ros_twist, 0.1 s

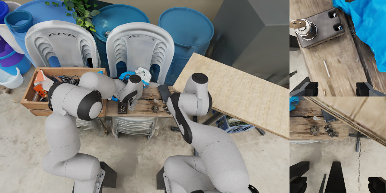R 323 -278 326, 1 -1 -100, 2 -100 1, 78. L 472 12 99, 2 1 -100, 95 -31 1, 49. Camera -105 -43 1180, 50 -1 -87, 3 -100 2

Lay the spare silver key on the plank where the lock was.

right_twist: {linear: {x: 0.000, y: 0.000, z: 0.000}, angular: {x: 0.00, y: 0.00, z: 0.00}}
right_gripper: {position: 0.078}
left_twist: {linear: {x: 0.055, y: -0.129, z: -0.010}, angular: {x: 0.00, y: 0.00, z: -0.43}}
left_gripper: {position: 0.053}
